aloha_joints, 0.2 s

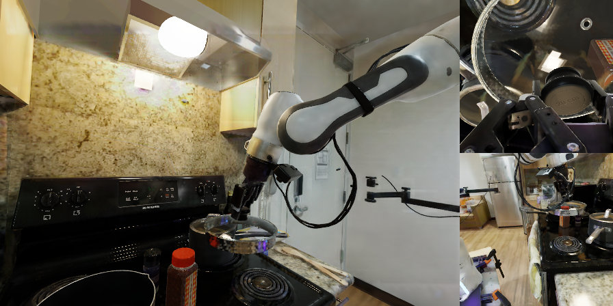R joints -6 -10 6 -131 0 141 5, 570 -2 287, 33 -2 -94, 5 100 -1, 53. Camera 344 506 447, 47 -88 2, -88 -47 5
[-0.112, -0.183, 0.113, -2.294, -0.005, 2.459, 0.083, 0.60]

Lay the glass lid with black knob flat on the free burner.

[-0.131, -0.256, 0.071, -2.408, 0.017, 2.512, 0.033, 0.14]
